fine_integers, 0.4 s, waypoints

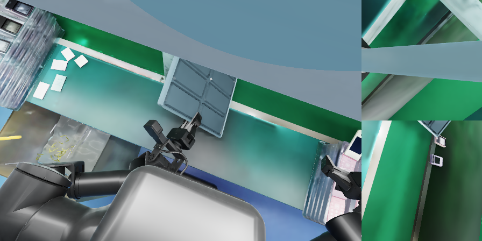R 356 -406 262, 77 21 -60, 26 -96 0, 107. L 336 35 160, 94 -20 -26, 6 -68 73, 17. Camera 162 23 850, 20 8 -98, 36 -93 0
35587,-40585,26154,-26811,-3595,-13464,10660,33552,3483,16038,19923,6657,13814,1669

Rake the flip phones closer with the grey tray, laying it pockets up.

35594,-40585,26162,-26819,-3608,-13464,10660,34425,1753,15994,19264,7075,12880,0
